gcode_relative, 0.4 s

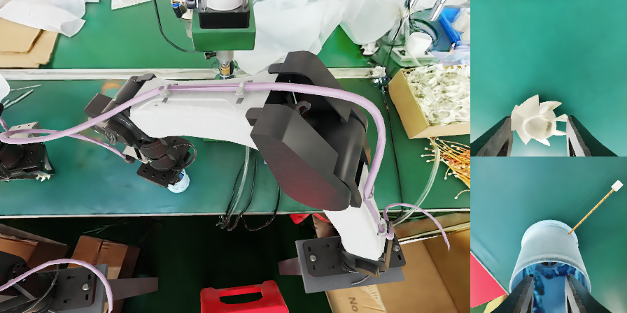R 206 50 55, -1 -2 -100, 87 -50 0, 22. L 260 372 19, -1 -1 -100, 13 -99 1, 38. Camera -9 -54 580, 42 -6 -90, -11 -99 2

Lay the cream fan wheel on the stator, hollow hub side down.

T1 G91 G1 X0.2 Y-0.5 Z24.4 A0.0 B0.0 C0.0 S21.5
T2 G91 G1 X-7.0 Y-38.4 Z59.7 A-11.3 B-14.7 C8.3 S34.1
